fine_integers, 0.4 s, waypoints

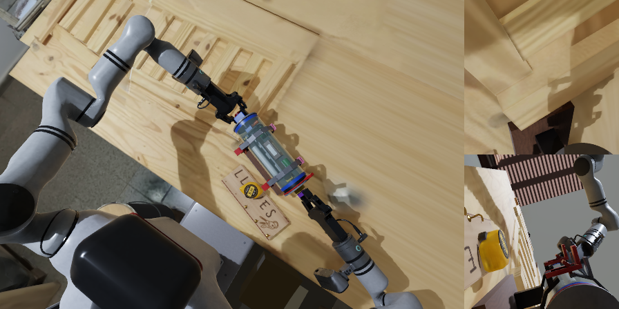R 313 -195 112, 36 93 0, 24 -9 97, 27. L 411 73 114, 2 -77 -64, 85 -33 42, 32. Camera 228 -95 763, 11 19 -97, 54 -84 -10
31338,-19467,11175,6622,20619,21711,2736,41087,7258,11443,20237,11364,-5033,3200

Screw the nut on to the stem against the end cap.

31487,-18980,11102,6654,20628,21713,0,41078,7255,11496,20220,11338,-5026,0
